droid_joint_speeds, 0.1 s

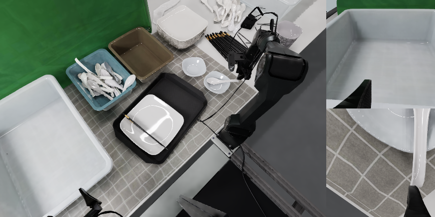R joints -58 95 -59 2 59 -102, 160 -541 88, 0 -1 -100, 69 -73 1, 32. L joints 3 1 -3 -3 16 5, 184 305 193, 98 4 -18, 3 -100 -2, 98. Camera 34 60 774, 31 -28 -91, -66 -75 0

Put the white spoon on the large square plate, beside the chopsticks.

[-0.04, 0.18, 0.17, 0.03, -0.35, -0.05, 0.67, 0.00, 0.00, 0.00, 0.00, 0.00, 0.00, 0.00]
